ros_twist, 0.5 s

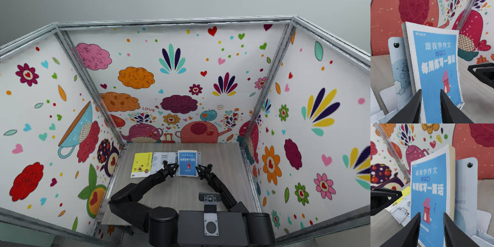R 457 27 133, 73 69 -3, 63 -68 -39, 31. L 469 196 135, 67 -74 -11, -68 -66 32, 25. Camera -127 73 1254, 68 4 -73, 3 -100 -3

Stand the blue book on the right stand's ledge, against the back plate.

right_twist: {linear: {x: -0.030, y: -0.021, z: 0.004}, angular: {x: 0.00, y: 0.01, z: 0.00}}
right_gripper: {position: 0.032}
left_twist: {linear: {x: -0.028, y: 0.022, z: 0.007}, angular: {x: 0.00, y: 0.00, z: -0.01}}
left_gripper: {position: 0.026}
